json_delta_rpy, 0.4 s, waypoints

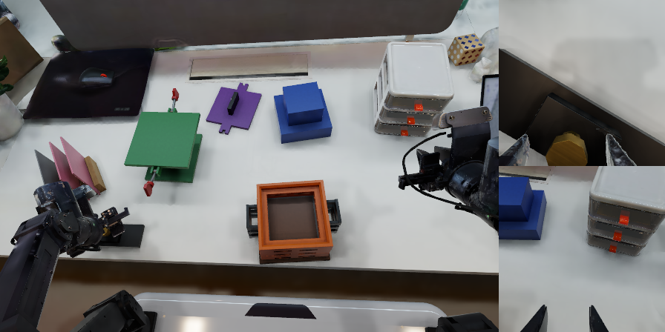R 293 -252 235, 81 15 -57, 18 -98 0, 29. L 193 427 37, 28 19 -94, 53 -85 -2, 47. Camera -11 -9 742, 48 12 -87, 6 -99 -11

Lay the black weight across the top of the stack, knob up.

{"right": {"grip": 0.34}, "left": {"position": {"x": 3.4, "y": -1.1, "z": 0.4}, "rotation": {"roll": -0.4, "pitch": -0.8, "yaw": -0.4}, "grip": 0.50}}
